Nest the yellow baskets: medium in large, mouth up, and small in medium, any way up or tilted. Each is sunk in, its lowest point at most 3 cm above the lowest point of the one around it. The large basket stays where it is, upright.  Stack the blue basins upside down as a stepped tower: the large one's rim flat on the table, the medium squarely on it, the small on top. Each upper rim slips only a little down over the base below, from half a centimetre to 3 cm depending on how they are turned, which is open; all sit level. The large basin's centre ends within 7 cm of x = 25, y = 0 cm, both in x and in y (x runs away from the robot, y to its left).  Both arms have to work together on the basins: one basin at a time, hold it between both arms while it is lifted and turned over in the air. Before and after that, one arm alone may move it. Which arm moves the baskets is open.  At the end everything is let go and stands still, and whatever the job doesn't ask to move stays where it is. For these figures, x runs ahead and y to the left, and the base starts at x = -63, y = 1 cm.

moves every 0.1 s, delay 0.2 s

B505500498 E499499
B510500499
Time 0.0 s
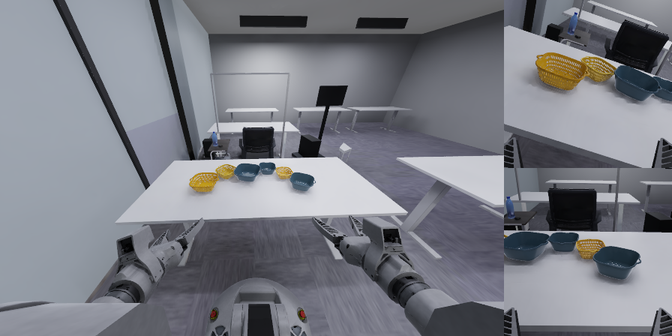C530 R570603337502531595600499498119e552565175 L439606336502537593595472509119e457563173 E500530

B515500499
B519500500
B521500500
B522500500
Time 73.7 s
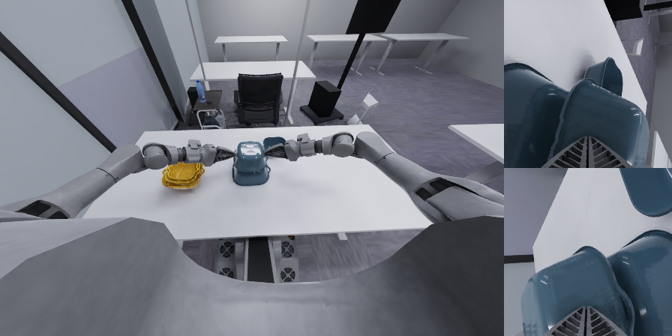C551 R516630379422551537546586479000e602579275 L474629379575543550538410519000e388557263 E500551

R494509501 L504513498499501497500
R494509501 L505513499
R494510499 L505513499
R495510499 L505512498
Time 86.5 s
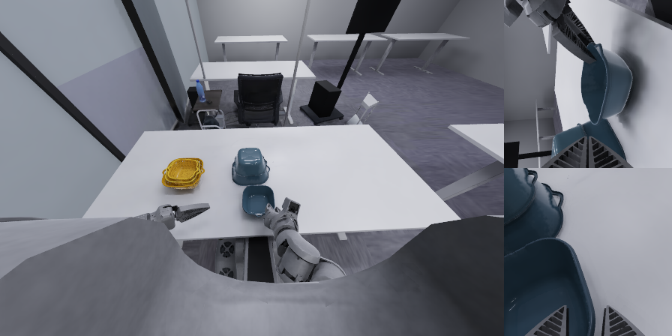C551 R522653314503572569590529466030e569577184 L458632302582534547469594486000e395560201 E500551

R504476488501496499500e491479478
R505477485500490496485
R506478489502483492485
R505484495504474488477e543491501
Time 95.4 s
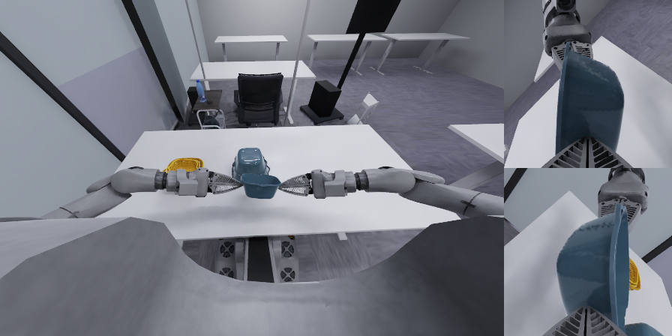C551 R524615318405530511490439579000e628559238 L490609316594533509484565425000e382552240 E500551

R494468508478501511500e492515507 L503478502476501492500
R493472507475502512500 L503479504476500492500
R493475508475503511500 L503478506476499491500 B501501494
R494478509475504510500 L504480506475497491500 B501501492
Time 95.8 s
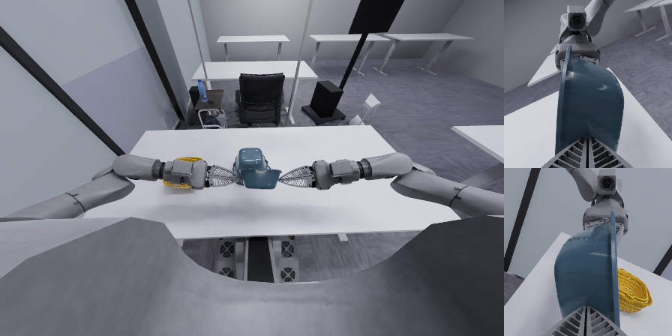C551 R524604320402518504498468595000e627561242 L490600319597523500491536407000e382549248 E500551

R494482508474504510500 L504483507474496491500 B501501490
R494485507474505509500e495508499 L505488505474496492500 B501501489
R495488509475506509500e496508497 L505490506476496492500 B501501487
R494493510474507510500 L505492510476494492500 B501501485
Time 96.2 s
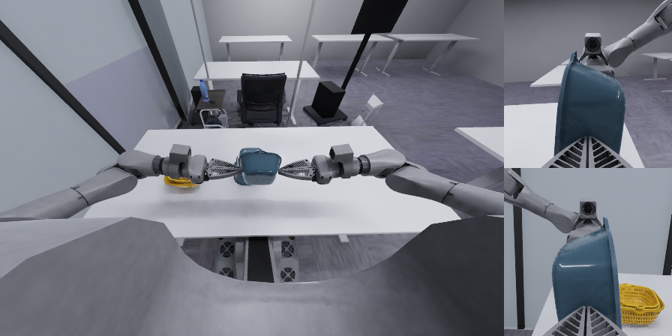C551 R523596325401508507507504600000e626563244 L489593325600509501501500400000e382548250 E500551

R494496514475507509500 L506492516475492491500 B501501484
R495496522475509508500 L505495522475491492500 B501501484
R495494526476511508500 L504496524476492493500 B501501484
R493496526476512506500 L502495527477493494500 B501501484
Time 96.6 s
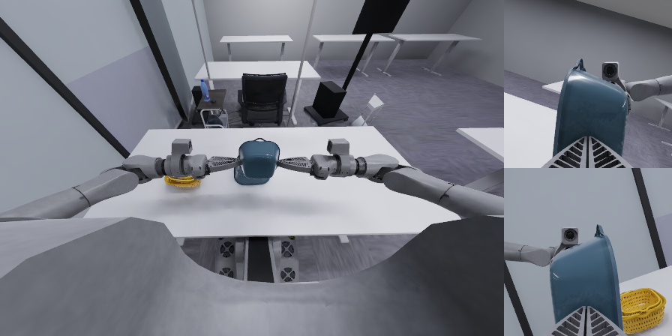C551 R522594333402500519517541590000e625565243 L489590335599499512511464407000e382549252 E500551

R491497523477511505500e497505493 L500495528478493495500 B501501486
R490500518478509504500e495508493 L499495527479494497500 B501501488
R489503514478509505500 L498497525480495498500e501502505 B501501492
R488503512480508504500 L498497523482496499500e502504505 B501501494
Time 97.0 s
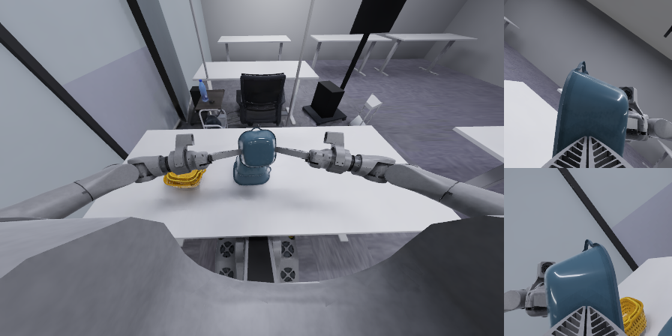C551 R522592347407502538529568568000e624565242 L487590348597498524517435425000e382549254 E500551

R489503512482508503500 L499500520483496499500
R489504511483507503500 L499500519484497500500
R489506510483507502500e493511499 L499501519485498500500
R489505511484506502500e491513501 L499502520485498500500
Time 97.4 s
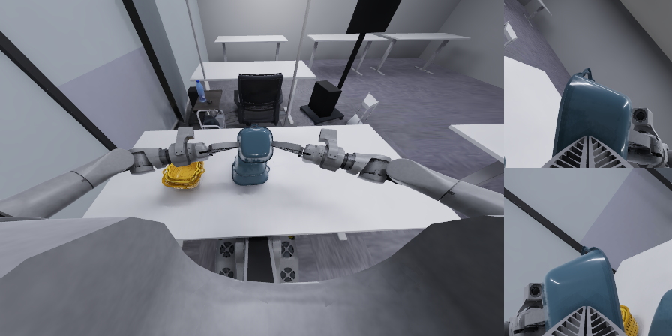C551 R520594355414510549534584543000e623566242 L485592359595505531522419446000e383549257 E500551

R488507510484506503500 L499503520486498501500
R488507511485506502500 L499503519487498502500
R488506511486506502500 L499503519487498502500
R489506510486506502500 L499504517487499501500
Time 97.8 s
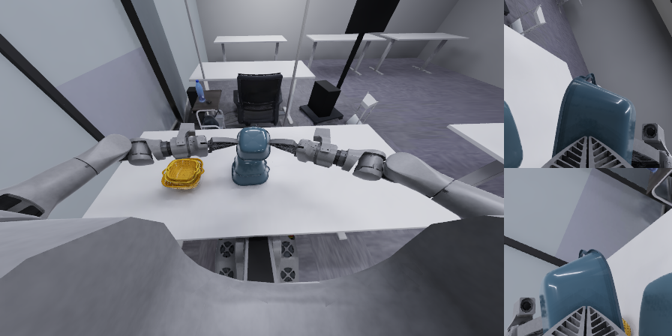C551 R517598363420521555537591519000e621570244 L482597368593515534527410466000e385549263 E500551

R489506510487506502500 L500504517487499501500
R489508511487506502500 L500505517487499502500
R490510512487506502500 L500507516487499503500
R491514512487506501500 L501511514488499503500
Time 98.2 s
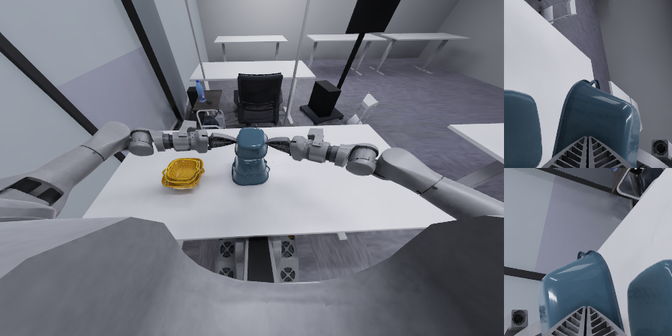C551 R515603368425532558537593496000e618573247 L479603376591525533531406486000e388549272 E500551

R491517512487506501500 L502514514489499503500
R494516510489504501500 L504514511490499502500
R496514509491503502500 L506511508492499502500e508492518
R496510506494502502500e489509507 L506507504495499501500e504491513
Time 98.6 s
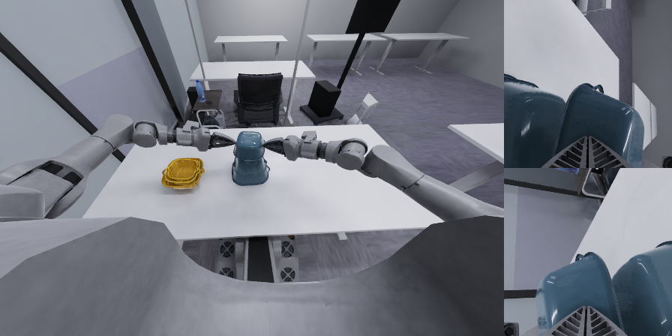C551 R513611373430543557537590477000e614577251 L477612382588536531537407503000e391548281 E500551

R494505502496501502500e491508504 L504499506498499500500
R493502498497499502500 L504496503
R494500496 L505495500
R495500495 L505496499
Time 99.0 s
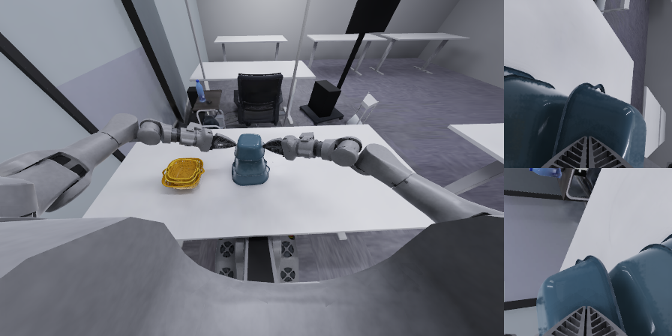C551 R513614376432546557536589470000e611580253 L477615384586540531539408509000e393546285 E500551

R494500494 L505496499
R495500495 L505496498
R495500495 L505497498
R495500495 L505497498
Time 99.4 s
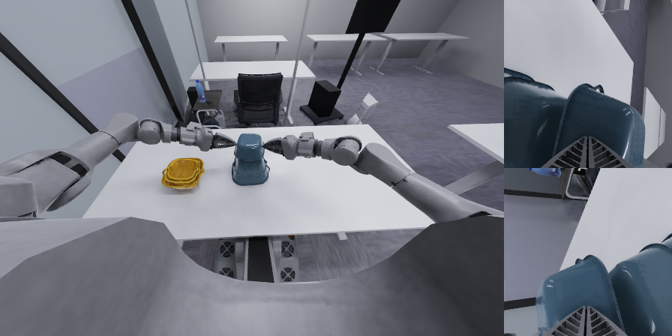C551 R513614376432546556536589470000e610580253 L477615384586540531539408509000e394546286 E500551

R495500495 L505497498
R495500495 L505497497
R495500495 L505497497
R495500495 L505496498
R495500495 L505496498
R495500495 L505497497
R495503494499500501500 L505499497499502499500
R494506494499501502500 L505502498
R495513493498502503500 L506507498500504501500
R495518492498502504500 L506511497499505502500
R496521493498502503500 L507510498499505501500e511492518
R496521494498502502500 L507510499500504500500e510492517
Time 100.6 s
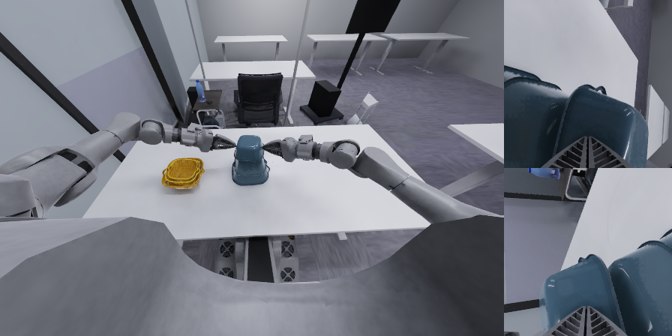C551 R513618375432545558532589469000e609581251 L477620384586543527542410510000e396545289 E500551

R495518494 L506505502
R495518494 L507505503
R495514495 L507505500
R495509495 L506503500
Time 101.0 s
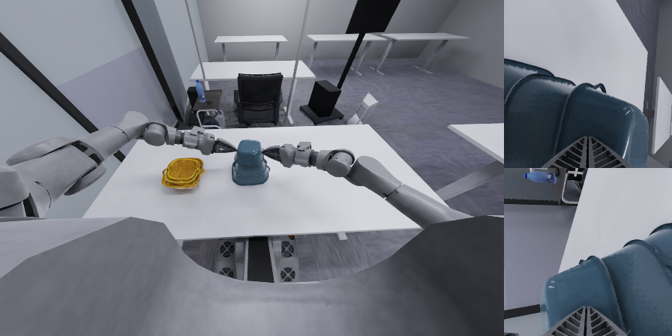C551 R513625374433545559531589467000e608583249 L477626384586544525543410509000e399544294 E500551

R496504495 L504500500
R497501496 L503498502e503491508
R502501497 L498498503e505488510
R506501497 L491496506
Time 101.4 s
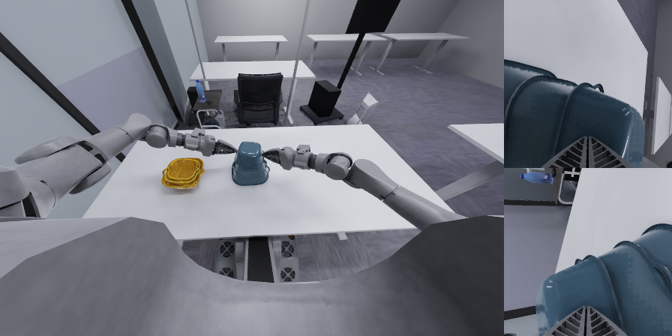C551 R513628374433545559531589467000e607583249 L478627384587543525542410509000e401544296 E500551

R510501498 L490497505
R511502498 L491500503
R507504497 L494501501
R503504498 L497501500
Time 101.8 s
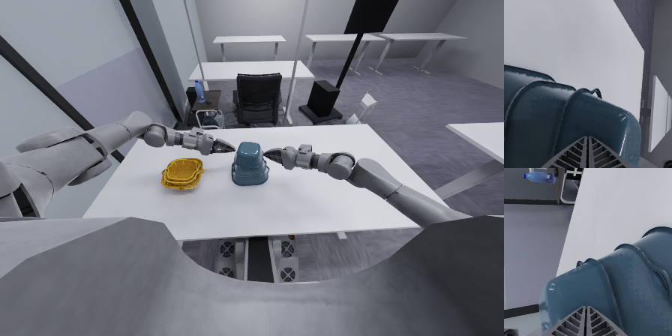C551 R515626374432544558530590468000e608582249 L474626385587542525541409508000e403541299 E500551

R502503499e497503497 L499501499
R502503499 L499502499
R500505497 L499502499
R501505497 L499502499
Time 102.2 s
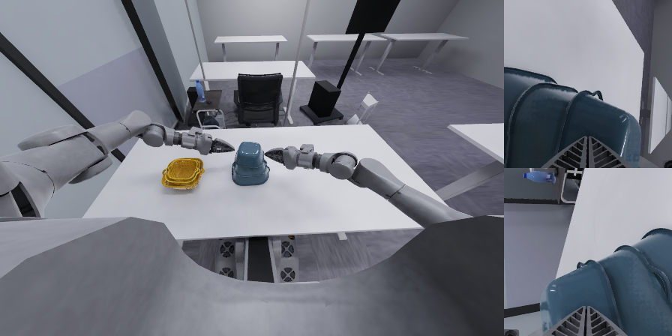C551 R516626374432544558530590468000e609582248 L474626386587542525541409508000e403541300 E500551

R501504498
R501502500
hold
hold
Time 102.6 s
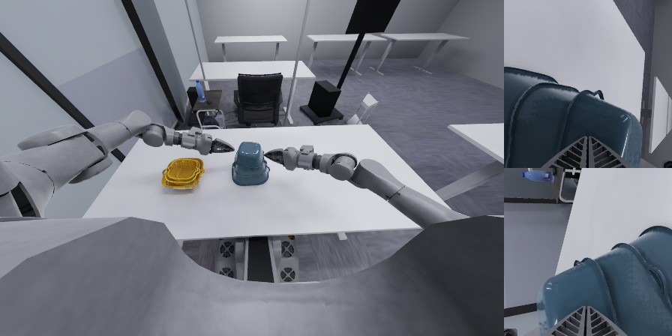C551 R516627373432545558530589467000e608583248 L474626386587542524542409508000e403540300 E500551

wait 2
R505497498 L495497499
R509494496 L491494499
R516489489501499499500 L482488497502500500500
R522485484503498498500 L475484496503501500500
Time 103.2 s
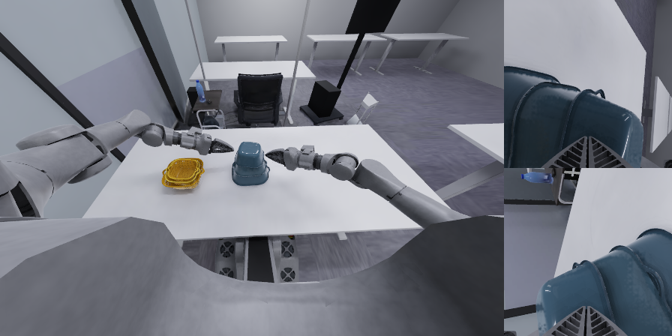C551 R519627373432545558530589467000e611581246 L472625385587543524542410508000e402539299 E500551

R528486476505496496519 L467482493507504502519e485482492
R532489471507494494519 L465480493510505502519
R532495466509492491535 L463479495515506503535
R531499463511492488524 L464484492517507504524
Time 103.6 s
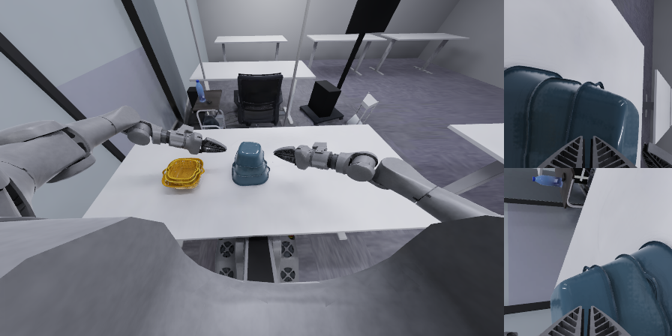C551 R531618367432542560535590476015e619572240 L461619381588542523544410498016e397535295 E500551

R527503463509492489532e511479470 L468487491515507503532
R522507465506493492523e502491471 L472489492513506503523
R514506473504495496512 L481491496509504502511
R509506481502497497500 L487494497506503501500
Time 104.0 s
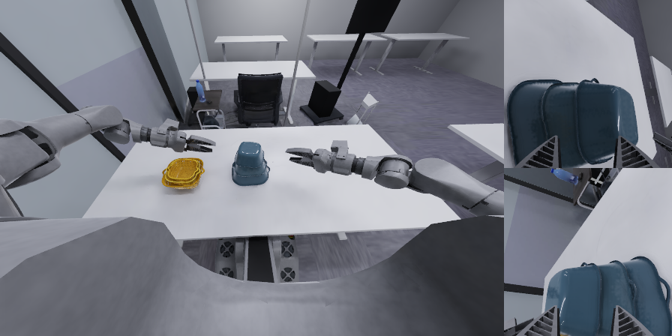C551 R544614357433542561550586496056e625562231 L449614377588542523547415476058e391530289 E500551

R503503490 L494496499504501500500
R498502494 L498497501
R498500497
R498499498 L501498501
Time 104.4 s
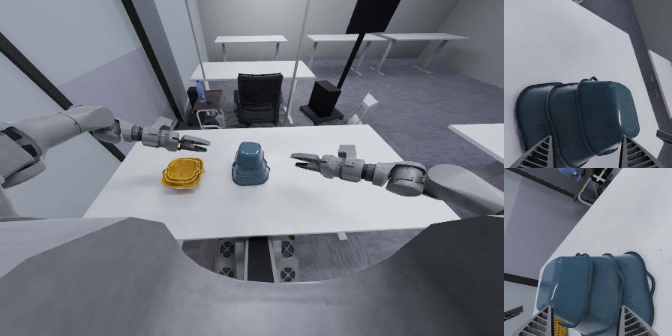C551 R547616353433543560553585498058e625561227 L445612376588543523548417470059e389529287 E500551

R498499499 L501498502
R498499499 L501498502
hold
hold
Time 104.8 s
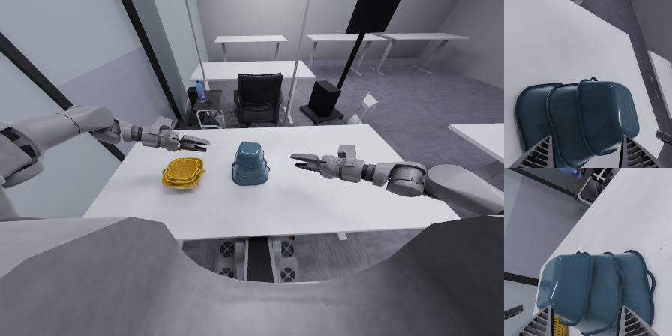C551 R546616352432543560553585499058e625561227 L445612376588542523548417470059e389529287 E500551

hold
hold
hold
hold
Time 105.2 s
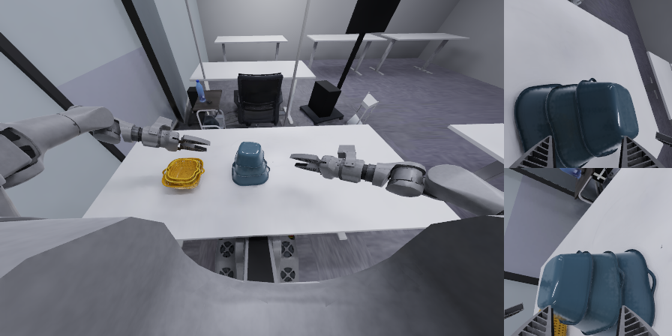C551 R546616352432543560553585499058e625561227 L445612376588542523547417470059e389529287 E500551

hold
hold
hold
hold
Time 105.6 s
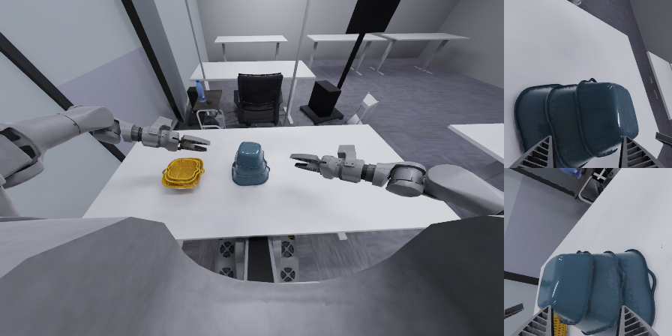C551 R546616352432543560553585499058e625561227 L445612376588542523547417470059e389529287 E500551

hold
hold
hold
hold
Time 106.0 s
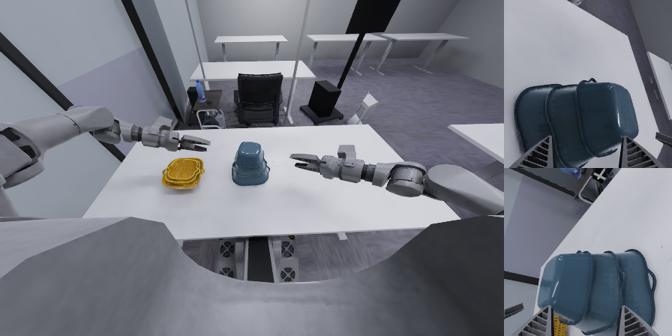C551 R546616352432543560553585499058e625561227 L445612376588542523547417470059e389529287 E500551

done
